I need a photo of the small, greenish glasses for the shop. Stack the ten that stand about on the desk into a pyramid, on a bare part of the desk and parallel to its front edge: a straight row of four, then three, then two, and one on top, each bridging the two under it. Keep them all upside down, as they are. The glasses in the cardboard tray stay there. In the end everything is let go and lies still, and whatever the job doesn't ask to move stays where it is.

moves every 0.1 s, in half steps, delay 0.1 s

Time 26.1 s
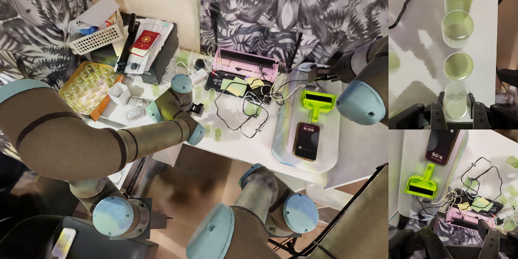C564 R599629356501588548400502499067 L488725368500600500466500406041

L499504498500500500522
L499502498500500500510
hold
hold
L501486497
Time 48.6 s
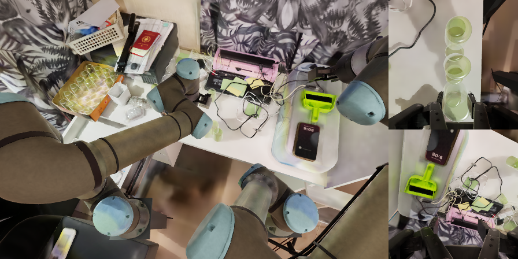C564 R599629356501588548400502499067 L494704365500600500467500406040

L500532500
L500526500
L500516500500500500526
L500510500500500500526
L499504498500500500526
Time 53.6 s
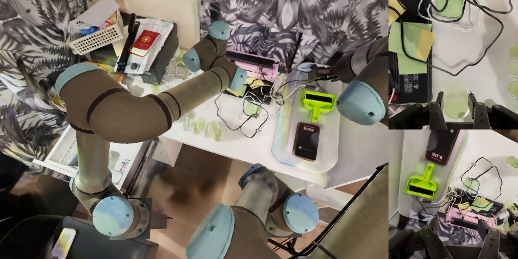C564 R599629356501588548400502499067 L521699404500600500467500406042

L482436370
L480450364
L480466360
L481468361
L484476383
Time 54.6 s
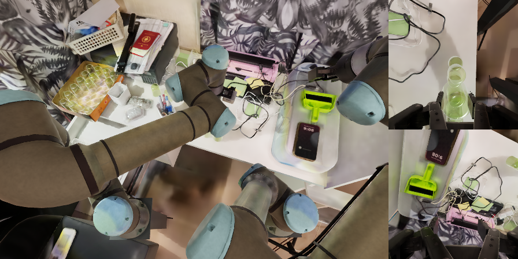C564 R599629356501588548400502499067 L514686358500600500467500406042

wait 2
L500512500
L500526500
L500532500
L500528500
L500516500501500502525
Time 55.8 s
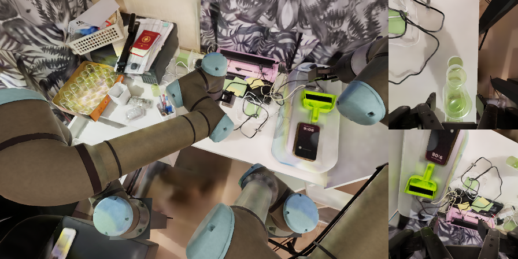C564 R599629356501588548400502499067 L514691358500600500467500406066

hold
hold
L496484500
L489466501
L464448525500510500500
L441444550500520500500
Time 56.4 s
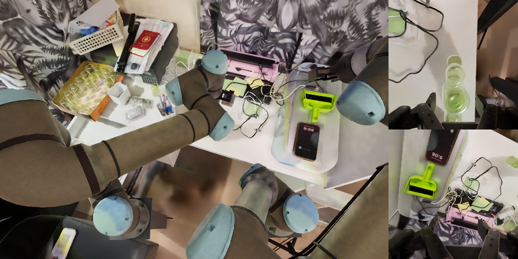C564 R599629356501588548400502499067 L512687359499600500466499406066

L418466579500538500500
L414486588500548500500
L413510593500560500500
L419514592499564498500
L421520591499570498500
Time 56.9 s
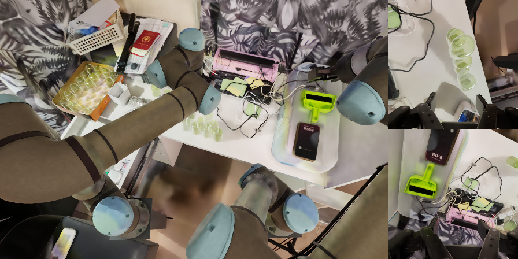C564 R599629356501588548400502499067 L493684378499600500433499426066

L424520589499570498500
L424520589500572500500
L424520589500570500500
L424526589500570500500
L423534587500568500500
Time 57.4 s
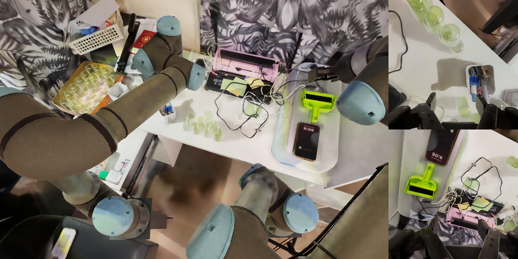C564 R599629356501588548400502499067 L476689398500600500404500473066

L429556582500564500500
L433572577500560500500
L453592552500544500500
L472598532500534500500
L491580508500516500500
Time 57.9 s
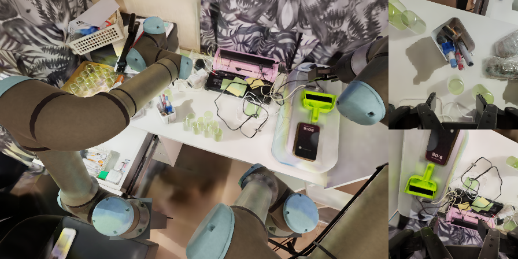C564 R599629356501588548400502499067 L464703412500600500401500512066

L496558500500508500500
L500524496
L501512497
hold
hold
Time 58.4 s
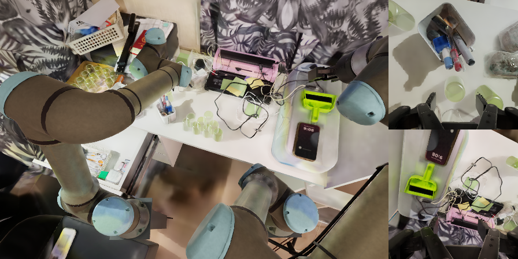C564 R599629356501588548400502499067 L463712413500600501401500517066

hold
L500520500
L500538500
L500562500
L499570498
L499560498497498499493
L501542497497498499493
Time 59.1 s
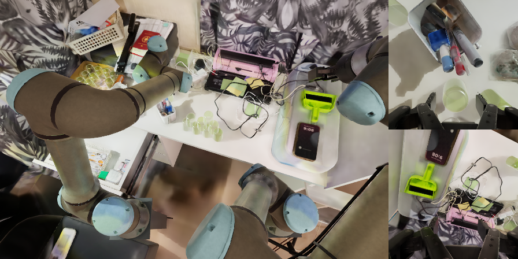C564 R599629356501588548400502499067 L463722413500600500401500517066

L500518500500500500460
L500506500500500500460
L500500500500500500460
L500498500500500500460
L498498501500500500460
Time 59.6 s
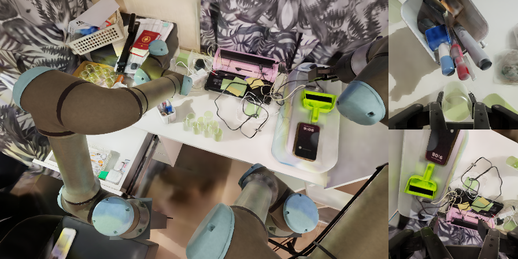C564 R599629356501588548400502499067 L464726413500600500401500516041

L498500501500500500460
L500498500500500500460
hold
hold
hold
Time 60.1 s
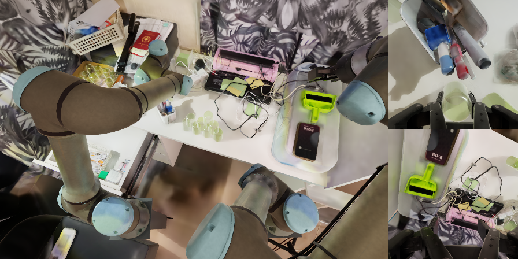C564 R599629356501588548400502499067 L463726413500600500401500517041

L507480501
L515462503
L533420502500484500490
L545394502500468500490
L557378486500446500490
L559384474500438500490
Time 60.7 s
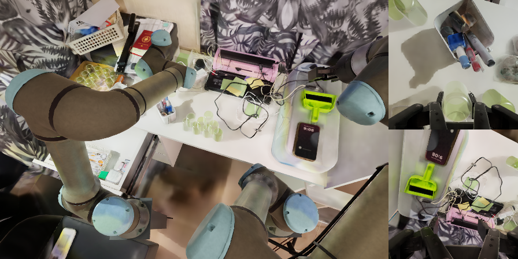C564 R599629356501588548400502499067 L469712413500600499400500504041

L563400448502428499490
L562414435502426499490
L559436414500422500490
L557450406500422500490
L555466395500422500490
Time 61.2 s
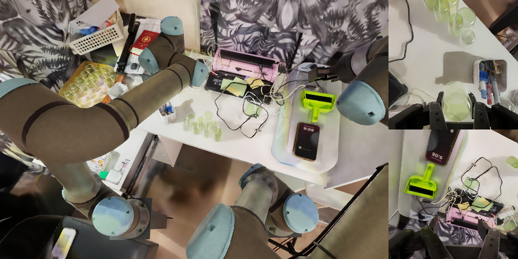C564 R599629356501588548400502499067 L484691397500600499417500444041

L553472392501424502490
L552478385500428500490
L553476383500432500490
L550482393500446500490
L545484405500460500490
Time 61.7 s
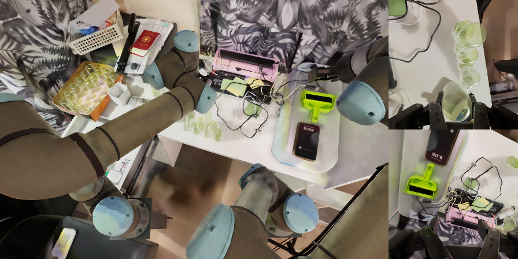C564 R599629356501588548400502499067 L496686372500600500458500409041

L529502438500480500490
L518516460500492500490
L508518486
L506508494
L500502500
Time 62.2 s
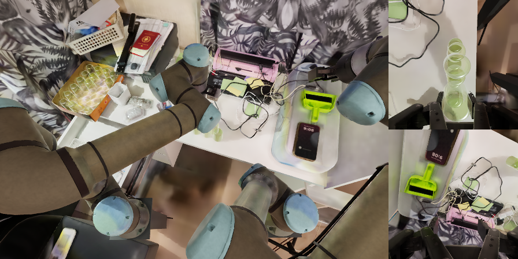C564 R599629356501588548400502499067 L501687363500600500466500406041

hold
L500516500
L500528500
L498534501
L498528501
L500516500500500500526
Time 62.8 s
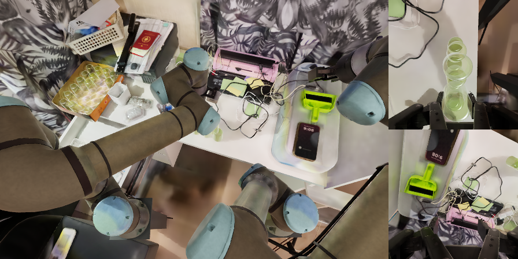C564 R599629356501588548400502499067 L501692363500600500466500406041

L500508500500500500526
L500502500500500500526
L500502500500500500520
L500502500500500500508
hold
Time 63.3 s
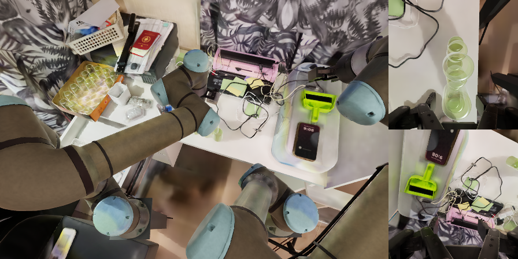C564 R599629356501588548400502499067 L501693363500600500466500406066

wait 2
L494484501
L489468501
L461456524501504502500
L439458546501506502500
L411482574503514505500
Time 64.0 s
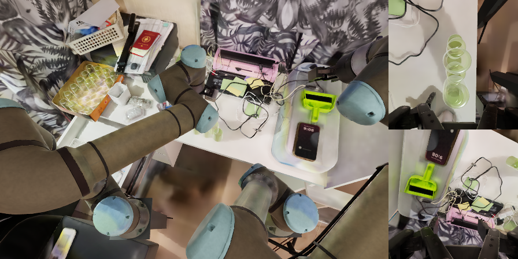C564 R599629356501588548400502499067 L495687367499600500464500407066

L403504585504520507500
L398526595506528510500
L400528596506530510500
L402530595506532510500
L404530594506534510500
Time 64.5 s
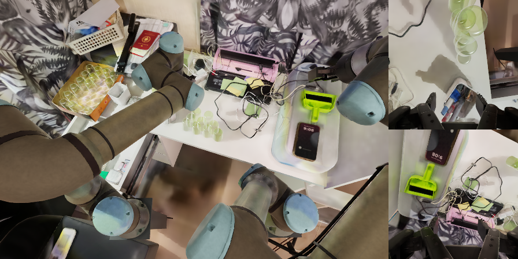C564 R599629356501588548400502499067 L475691384493600504449500414066

L405534595509534511500
L407536596509532511500
L411546599509528508500
L417554600507526508500
L438566590505520504500
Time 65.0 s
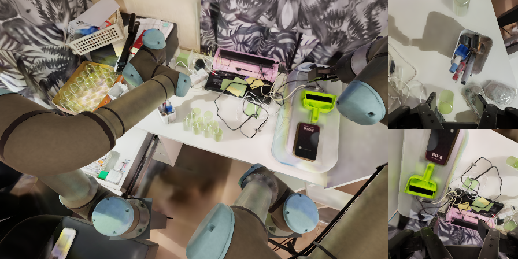C564 R599629356501588548400502499067 L454700406487598512429500429066

L458568579504514502500
L480556555503506501500
L490540535
L500516516
L499506507
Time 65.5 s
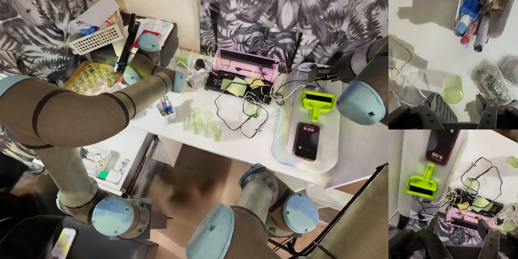C564 R599629356501588548400502499067 L447712419487598516424500435066

hold
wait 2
L498516505
L496534509
L494560513
L491572512
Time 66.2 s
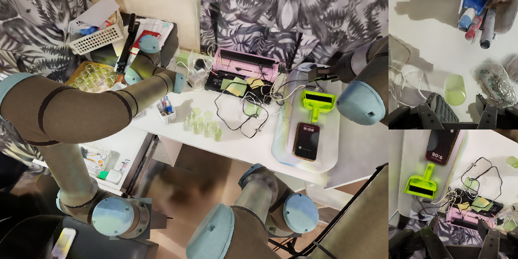C564 R599629356501588548400502499067 L446716421487598516424500435066

L492560509500500500493
L494542506500500500493
L497516502500500500460
L498508501498500501460
L500500500498500501460
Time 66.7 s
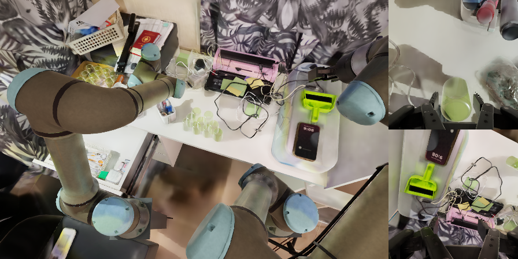C564 R599629356501588548400502499067 L445726423486598516424500435044

L500498500500500500460
L500500500500500500460
L500500500500500500460
hold
hold
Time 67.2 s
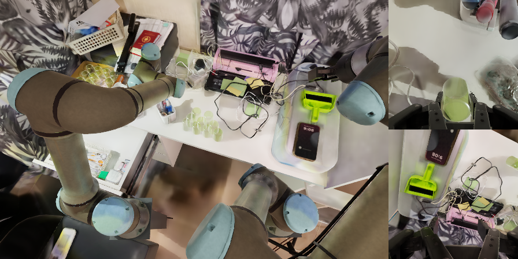C564 R599629356501588548400502499067 L445726423486598515424499435043

hold
L510484497
L519468494
L543426487
L557396484
L575372474
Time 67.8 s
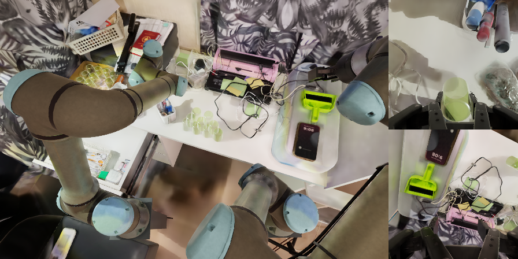C564 R599629356501588548400502499067 L451716421486598515424499435043

L577372466
L583380451
L584388441
L587402423
L589410413
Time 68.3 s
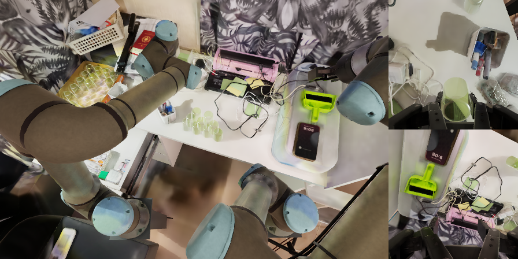C564 R599629356501588548400502499067 L467692411486598515424499435043

L589428397
L587440391
L585450383
L585452383
L584454381
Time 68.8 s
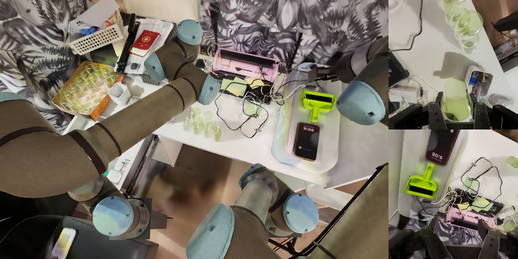C564 R599629356501588548400502499067 L487677388486598515424499435043

L585454383
L573464397
L563472412
L541496442
L529512463
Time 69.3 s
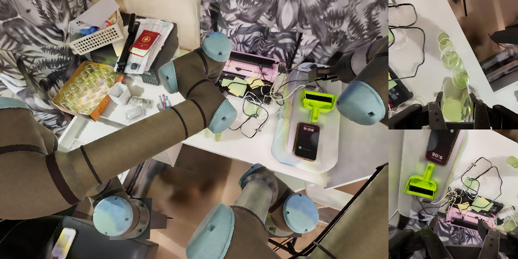C564 R599629356501588548400502499067 L505669363486598515424499435043

L513516486
L506506494
hold
hold
L499516498
L499530498
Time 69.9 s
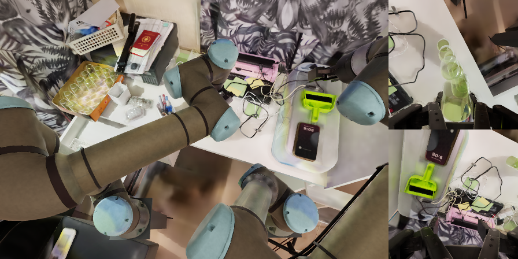C564 R599629356501588548400502499067 L507671362486598516424500435043

L499534498
L500526500
L500514500500500500523
L500508500500500500523
L500502500500500500523
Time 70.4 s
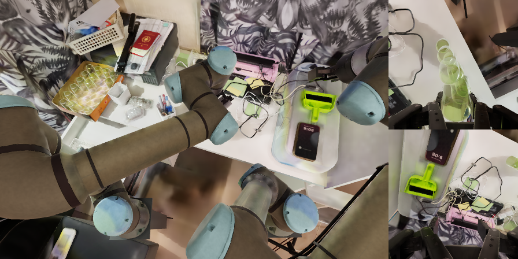C564 R599629356501588548400502499067 L507676361486598516424500435048

L500502500500500500518
L500502500500500500506
hold
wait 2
L501482497
L501466497
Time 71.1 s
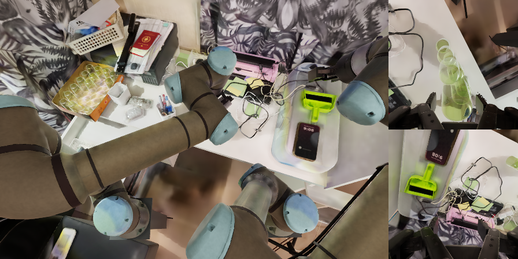C564 R599629356501588548400502499067 L507677361486598516424499435066

L497420483
L490390471
L482378455
L477394451
L481426458
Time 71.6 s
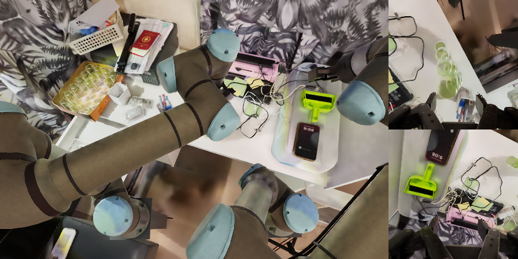C564 R599629356501588548400502499067 L504656355486598515424499435066

L486450471
L493478488
L497488495
L502496499
hold
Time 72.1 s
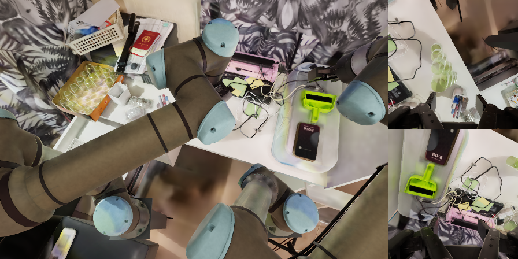C564 R599629356501588548400502499067 L502650351486598516424499435066

hold
hold
hold
hold
hold
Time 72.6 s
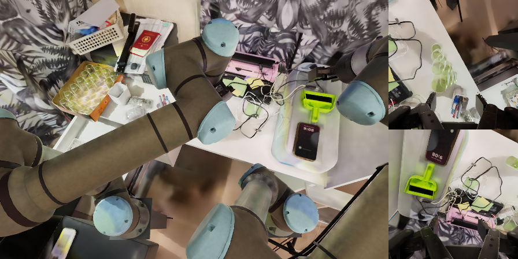C564 R599629356501588548400502499067 L502650351486598516424500435066

hold
hold
hold
hold
hold
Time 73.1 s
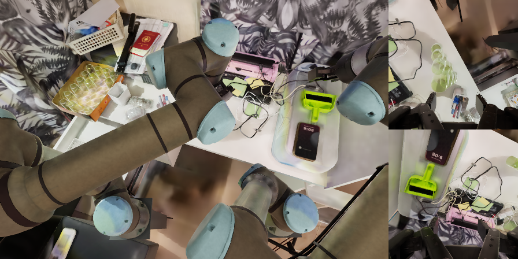C564 R599629356501588548400502499067 L502650351486598516424500435066

done
